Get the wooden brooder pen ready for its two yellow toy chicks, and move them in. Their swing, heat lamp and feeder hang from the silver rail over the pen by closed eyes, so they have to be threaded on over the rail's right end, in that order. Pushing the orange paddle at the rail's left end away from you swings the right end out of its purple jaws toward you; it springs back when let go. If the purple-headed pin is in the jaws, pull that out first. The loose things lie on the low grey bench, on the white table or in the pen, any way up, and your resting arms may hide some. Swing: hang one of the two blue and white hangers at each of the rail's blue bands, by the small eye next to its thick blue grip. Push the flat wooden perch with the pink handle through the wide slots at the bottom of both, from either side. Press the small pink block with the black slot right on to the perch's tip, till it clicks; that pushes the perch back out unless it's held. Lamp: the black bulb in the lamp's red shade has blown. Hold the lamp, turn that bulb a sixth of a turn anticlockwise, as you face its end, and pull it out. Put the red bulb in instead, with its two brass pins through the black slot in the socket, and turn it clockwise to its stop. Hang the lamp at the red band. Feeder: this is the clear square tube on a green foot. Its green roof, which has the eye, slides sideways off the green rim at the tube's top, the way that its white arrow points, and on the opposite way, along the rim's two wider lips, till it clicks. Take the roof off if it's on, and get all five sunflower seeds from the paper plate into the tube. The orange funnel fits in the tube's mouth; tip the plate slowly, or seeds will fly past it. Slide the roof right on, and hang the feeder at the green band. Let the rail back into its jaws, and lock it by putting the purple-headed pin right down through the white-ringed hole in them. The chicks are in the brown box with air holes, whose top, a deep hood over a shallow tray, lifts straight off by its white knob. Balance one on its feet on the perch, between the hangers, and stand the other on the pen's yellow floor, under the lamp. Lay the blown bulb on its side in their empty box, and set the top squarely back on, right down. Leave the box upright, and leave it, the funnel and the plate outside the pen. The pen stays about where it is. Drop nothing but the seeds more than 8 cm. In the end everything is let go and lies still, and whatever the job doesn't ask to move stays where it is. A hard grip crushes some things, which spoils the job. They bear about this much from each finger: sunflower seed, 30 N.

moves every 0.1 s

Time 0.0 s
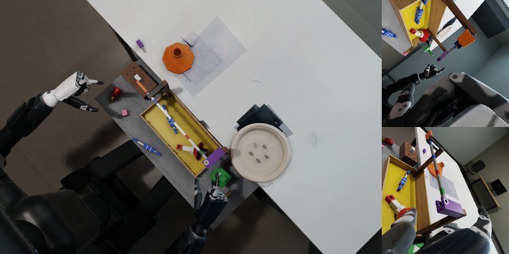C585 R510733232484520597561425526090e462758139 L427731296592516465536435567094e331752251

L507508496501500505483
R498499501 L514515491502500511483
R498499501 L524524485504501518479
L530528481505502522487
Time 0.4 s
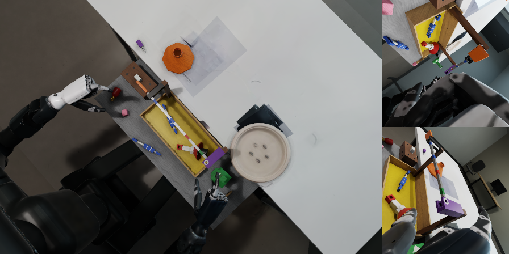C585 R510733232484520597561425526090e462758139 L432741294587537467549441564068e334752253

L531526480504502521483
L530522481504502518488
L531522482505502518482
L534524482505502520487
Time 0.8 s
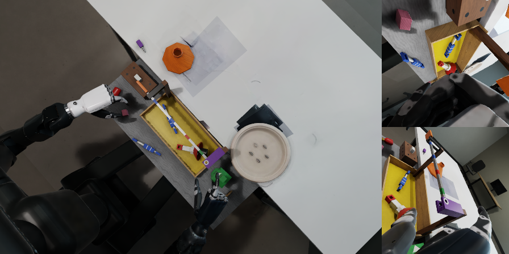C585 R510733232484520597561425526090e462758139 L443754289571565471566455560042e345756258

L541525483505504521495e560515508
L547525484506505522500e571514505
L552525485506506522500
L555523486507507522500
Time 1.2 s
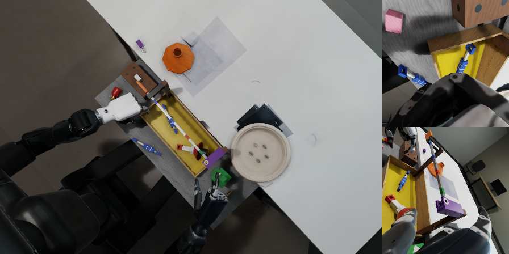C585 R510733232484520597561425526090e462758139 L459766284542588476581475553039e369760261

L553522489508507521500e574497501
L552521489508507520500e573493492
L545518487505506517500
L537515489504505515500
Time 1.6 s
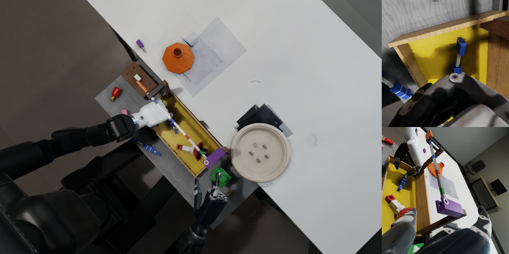C585 R510733232484520597561425526090e462758139 L476776282515598484588494546039e393757261

L527510494504503511500
L520507495503503508500e528493488
L510502496502502504500e516498488
L505500494
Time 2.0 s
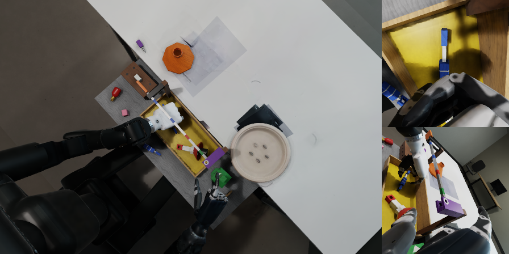C585 R510733232484520597561425526090e462758139 L482779281505599488590501543039e402754259

L501500497
hold
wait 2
L499508498
L500516496499501500500
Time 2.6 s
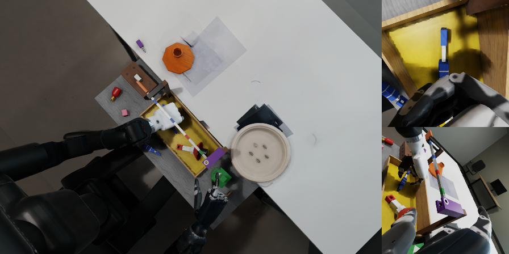C585 R510733232484520597561425526090e462758139 L483780281505599488590501543039e402755258

L500517496
L499515496
L501510496e499503489
L501507496e500503489
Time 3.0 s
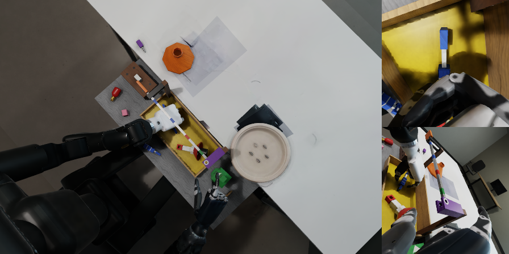C585 R510733232484520597561425526090e462758139 L483785280505599487590501543039e401756256

L501504496499500499486
L500502498499500499486
L501501499500500499495
hold
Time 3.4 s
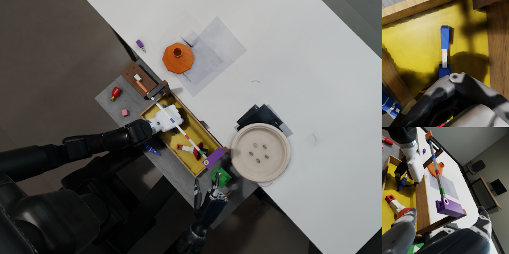C585 R510733232484520597561425526090e462758139 L483785280505599487590501543024e401756255

hold
hold
L500500499500500500478
L500500500500500500478
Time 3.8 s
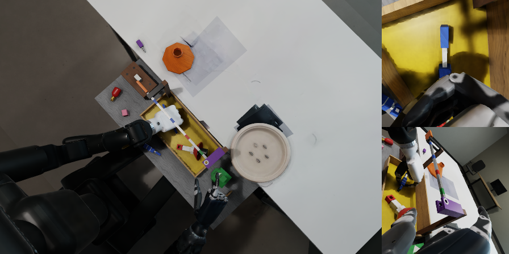C585 R510733232484520597561425526090e462758139 L483785279506599487590501543016e401756255

L500500500500500500489
L500499500500500500489
L500500500500500500489
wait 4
R494499497500500493492 L500490500
R488499495499500486492 L500481501
R478500492499501477489 L500475495497503499490
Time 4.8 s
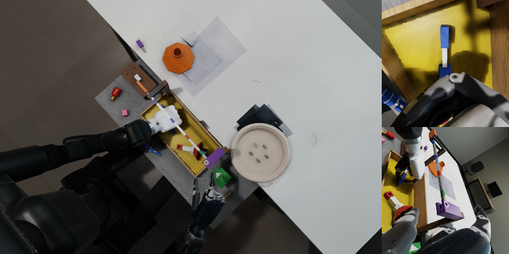C585 R507732231488523597549417526082e461758137 L482783278504599485590503543016e402756255

R473501489499501471492 L501471491495506499490
R469502487498501469490e495494470 L500476477488512498490
R469503486498502468493e498491466 L499480466482516497490
R469503483497501466489 L495483466479516498490
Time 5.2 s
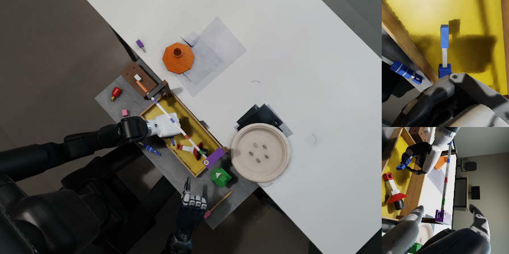C585 R495731228502527596507404527066e458757129 L482774265502593463597507524016e403754258

R469504484496501467492 L493482468478515499490
R466504486497501468489 L493478474477513501490e495486545
R466502486498500468492e499488471 L491477480477512504490e497481549
R470502488498500471489e506485470 L491476488478511505490
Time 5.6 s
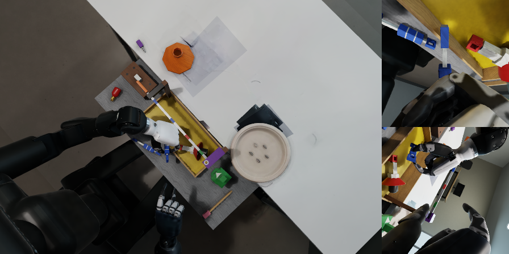C585 R481732224516525595463412530051e455755121 L478765251490573432599513499016e402750270

R478502487497501471492 L492474487477510505490
R481502492498501471493 L492472485475508506490e504483526
R480503497498500471500 L492470486475507508490
R484504503499499469500e520489492 L493468487477505509490
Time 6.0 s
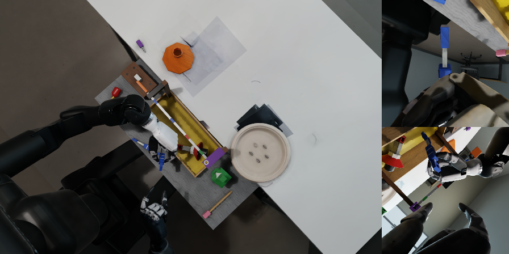C585 R473734222527520594430437533041e457752116 L475753243475541412597517481016e404745278

R488504507499498467500e528488497 L493463484478504510490
R493504509498498464500 L494464486481503510490e505487514
R495503512499498465500 L494466488484502510490
R492502512499498470500 L497471491487500509490
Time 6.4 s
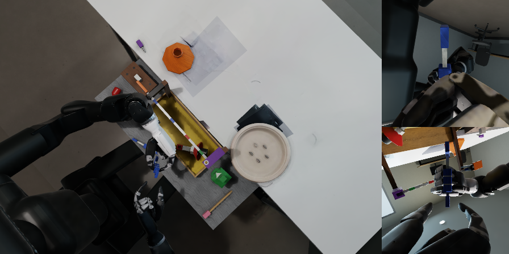C585 R469737226532509594408478533041e464749117 L472739237469511406593525472016e406740283

R493500510500498473500 L497472491488499508490
R496499507500498482500e517494505 L497479493491500505490e492469541
R498499505500499488500e516493502 L497496502501500505490
R501498502501500493500 L499498503
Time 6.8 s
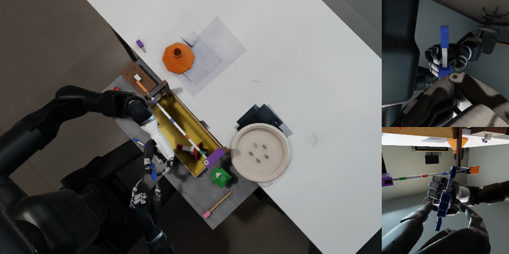C585 R467738228532502595405500532041e469748119 L472731234468498405591526469016e405733292

R501498500
hold
hold
hold
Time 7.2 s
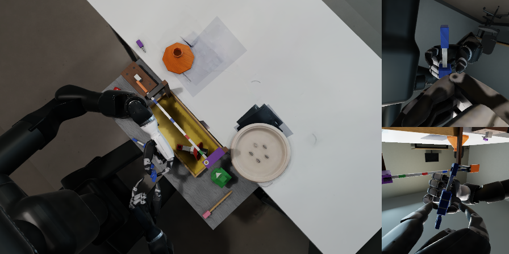C585 R467737228532501595405500532041e469748120 L472731234468498405591527469016e405733292

R503500508500501500500
R506501516500502501500
R506500517
R504498514
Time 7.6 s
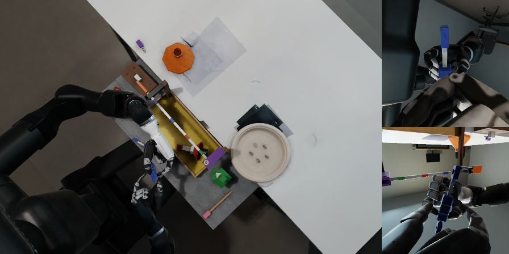C585 R469737232533501594406500533041e471749123 L472731234468498405591527469016e405733292

R503498510e510498508
R503500508e511497506
R503498504501500500486
R503498501501501500486
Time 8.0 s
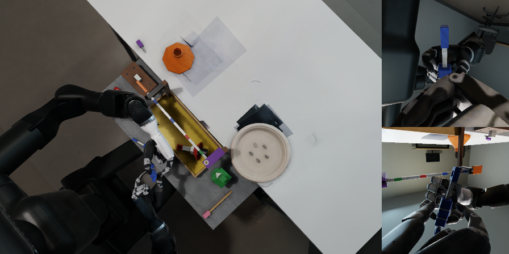C585 R469738235533501595405500533030e473749125 L472731234468498405591527469016e405733292

R501499500500501500495
hold
hold
hold
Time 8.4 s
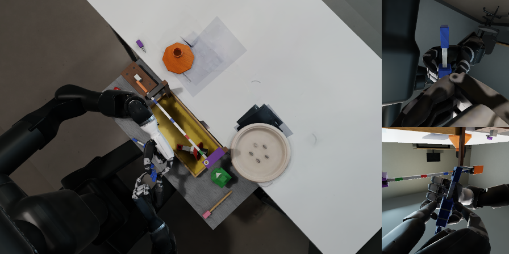C585 R470737235533501594406500533027e473749125 L472731234468498405591527469016e405733292

R501500500500500500476
R501500500500500500476
R500500500500500500488
R500500500500500500488
R501500500500500500488
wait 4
L500500500500500500514
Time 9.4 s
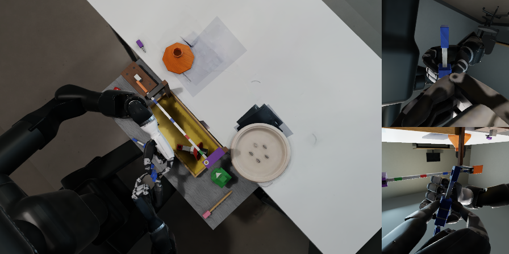C585 R469737235533500594406500533016e473749125 L472731234469498405591527469016e405733292

L500500500500500500506
L500500500500500500520
L500500500500500500517e499494506
L500500500500500500510e499494506
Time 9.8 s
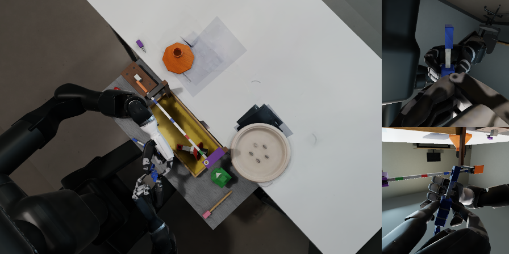C585 R470737235533500594406500533016e473749125 L471731234468497405591528469027e405732293

L502502501
L501500500
hold
hold
hold
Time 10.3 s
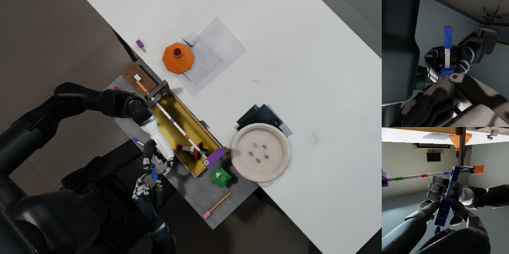C585 R470737235533500594406500533016e473749125 L471731234468498405591527469028e405731294

hold
hold
hold
L503500511
L506499521
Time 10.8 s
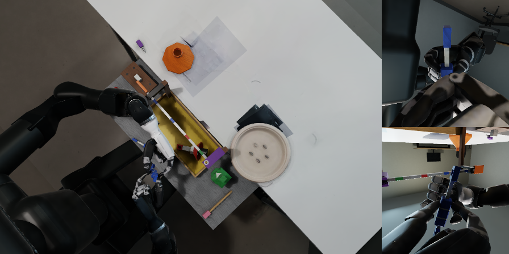C585 R470737235533500594406500533016e473749125 L472731236468498405591527469028e405730295

L507500523
L507499520e502480514
R505503496499503500490 L497498517504498497492e491478521
R511506493499506501490e501495490 L490502519512495495492
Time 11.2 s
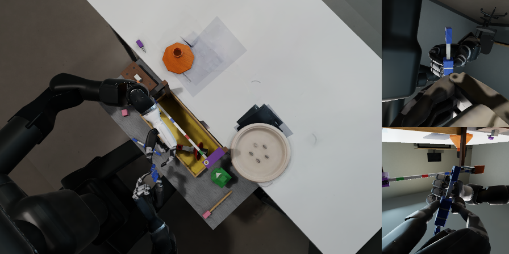C585 R471737235535501594406499535016e473749125 L473730244470502405592525472027e403724300

R516510489498509501490e498494486 L482499520514495493485
R520512486497510502490 L479497519514496492487
R525515483496514503490 L475496525517493489485e459476526
R528517481496516503490 L473495531520490485490e449472527
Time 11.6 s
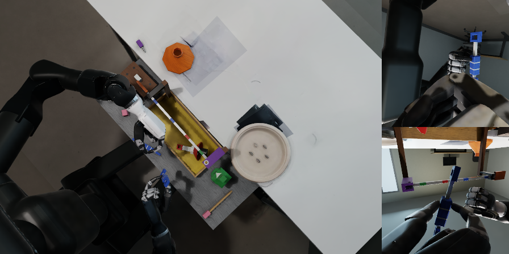C585 R480741230550505587413498550016e470748120 L466728252481526405598515485000e390717308

R528518481496517504490 L471496537522487482500
R528519481496517504490 L474494538522485479500
R525518486495517502490 L475496537520484479500
R523516491493517499490 L476497536518484478500
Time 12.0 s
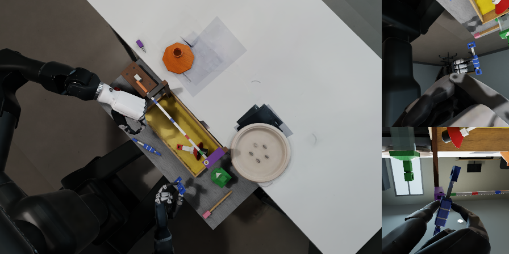C585 R492748224569512571428500569016e465748116 L458725268514555418599485507000e367711313

R518512499492515497490e502502506 L477498536517483478500
R514507505492512496490e511501511 L477500536517483479500e440493489
R514503510490511493490 L476501535517483479500e444494485
R516500513490512492490 L476502535517483480500
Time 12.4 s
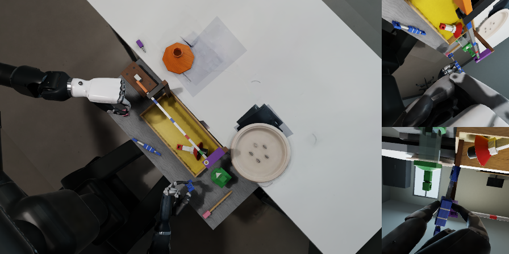C585 R499754224583517554444516581016e467749120 L451721283553562442583448520000e345710309

R510499515493509494490e518502525 L476504534516483480500
R507498515495507494490e522499522 L478504535515483480500
R509496510495505494490 L483510532515482481500
R509496506496504495490 L489515531516480481500e486544467
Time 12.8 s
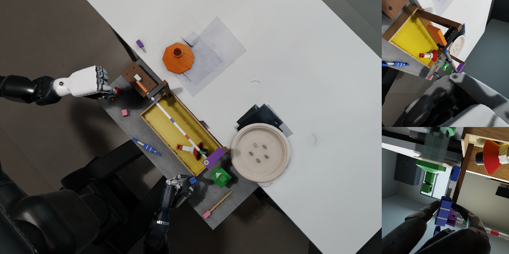C585 R502755228588517544453526584016e473750127 L444720296581552474557420517000e334716300

R504497504498502497490e516493507 L500523523514481484500e502560462
R501498503e519490503 L509529518511481486500
R504495501 L516529511510482488500
R506495499 L519528507509484490500e531556458
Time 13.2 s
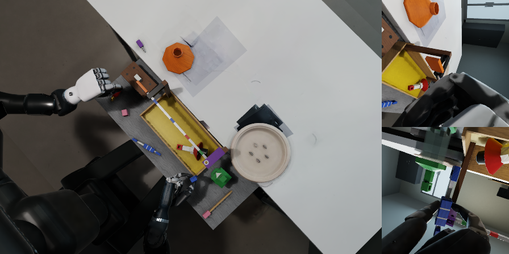C585 R502754229589516543454528584016e477748129 L447729303593537506536407509000e339737287

R502498499 L522529504509484490500e538555453
R501499500e518488501 L523530506509483489500
R501499500e522485502 L522523508506488492500
R506495500 L520515510502493496500e532521476
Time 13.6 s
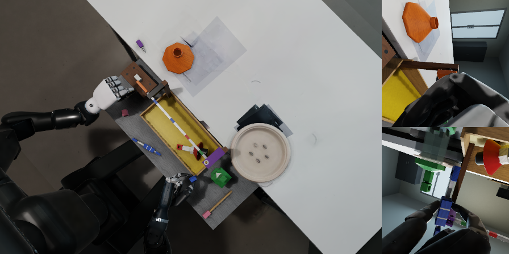C585 R502754229589515543455528585016e481745129 L455739305593525526525403503000e352752274

R504497499 L513503510502496498500e522514482
R497503500e516488502 L508500508
R497503500e520485504 L505501507
R504497499 L505500507
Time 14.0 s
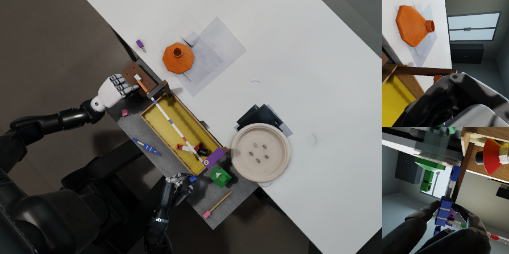C585 R502754229589515543454528584016e485742130 L458739307593523528523403503000e358755270

R504497499 L505500508e511507488
R499502499e515488504 L506500508e513508486
R498503499e514489504 L503500506498499499500
R503498500 L501500504
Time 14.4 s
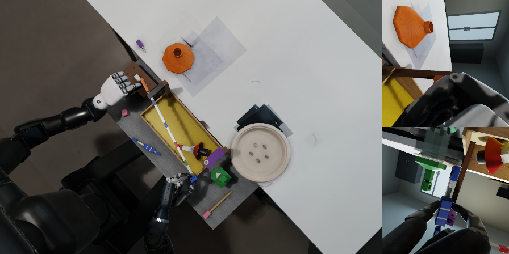C585 R502754229589515543454528584016e488740131 L460739308594522527523403502000e360757268

L500500503
R498503499 L500500503
R498503499 L500500503
L500500503
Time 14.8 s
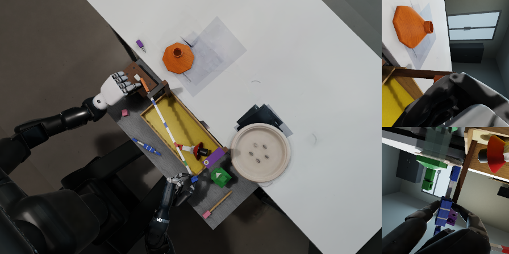C585 R502754229589515543455528585016e489739131 L460739308594523527523403502000e361757268

L500501502
hold
hold
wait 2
R497501503
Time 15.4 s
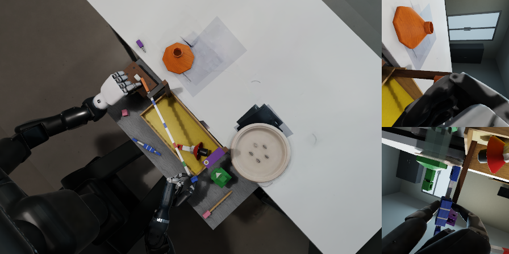C585 R502754229589515543455528585016e489739131 L460739309594523527523403503000e361757268

R493501506
R494501505
R496500504e504498505
R499499502e505496503
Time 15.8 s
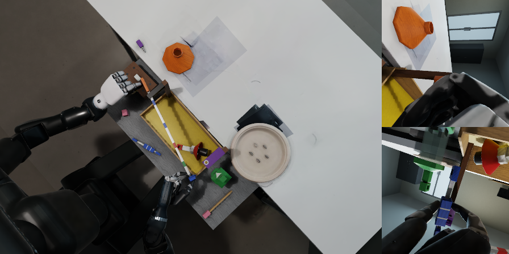C585 R500755230589516543454528585016e489740133 L460739309594523527523403503000e361757268

R501497502
R501498500
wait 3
R498500504
R497500507
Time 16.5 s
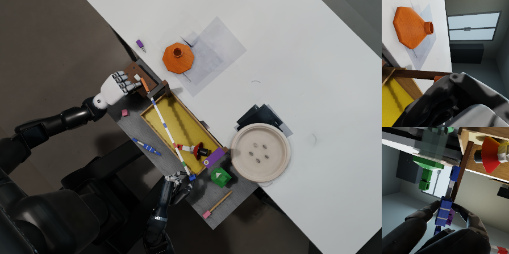C585 R501754231589515543455528585016e490739134 L460739309594523527523403503000e361757268

R495499510
R494499511e510496518
R493500513e512494521
R492497518
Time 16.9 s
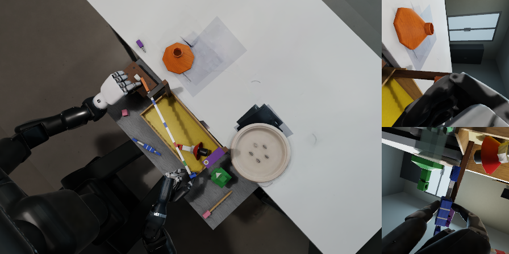C585 R501755232591514539458529586016e492739139 L460739309593523528523403503000e361757267

R485497525500497500490
R477498532501496501490
R471498537502494502490e502503541
R467499540501492503490e503500544
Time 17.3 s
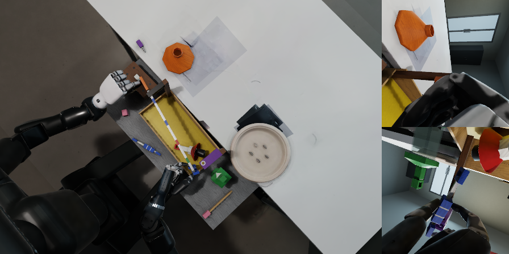C585 R501755238593513534464529588016e493740148 L459739310593522529522403503000e360757267

R465497543501491502490 L502499498
R463497543501491502490 L503500497
R461497543501491503490e495501544 L504500496
R478493534502497501490e498496541 L503498496
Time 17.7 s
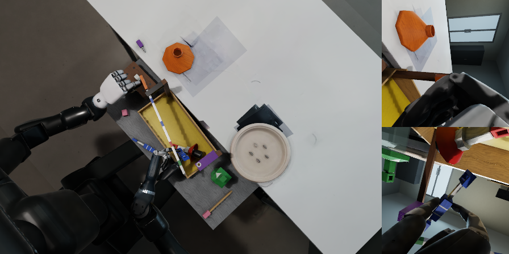C585 R490756252590516541456529585016e491741162 L460739310593523529523403503000e361757268

R485493531 L501498497
R485494531 L501499497
R483497529 L501500498
R482497528e492496534 L501500498
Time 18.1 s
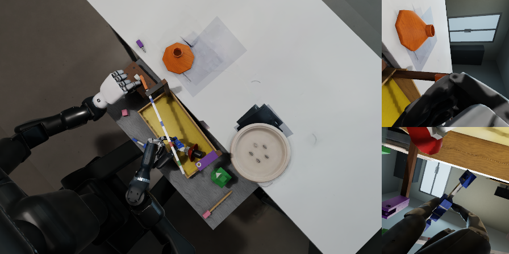C585 R486755261590515542455529585016e489740173 L460739310593523528523403503000e361757268

R482497528e492494534 L501499498
R483494531
R483494531
R482496529
